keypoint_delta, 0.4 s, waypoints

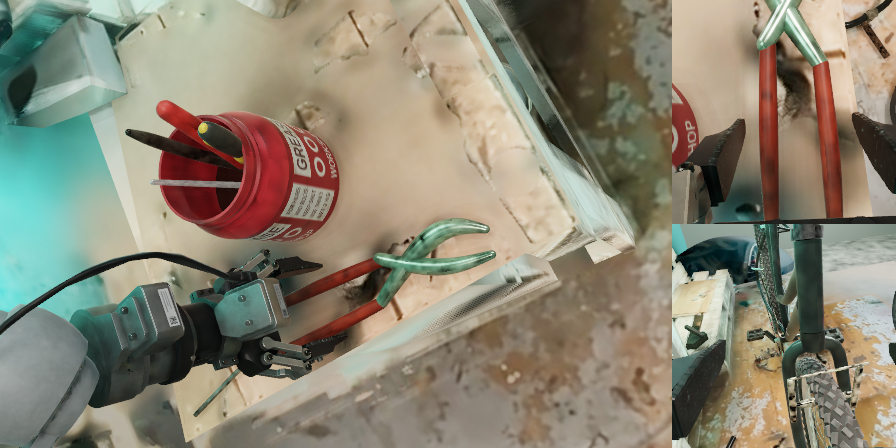R 325 459 -39, -24 28 93, 97 3 24, 100. L -357 661 -31, 31 94 14, 40 0 -92, 68. Camera 689, -47 88 6, 88 47 0

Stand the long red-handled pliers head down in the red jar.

L500514500503500496499500504
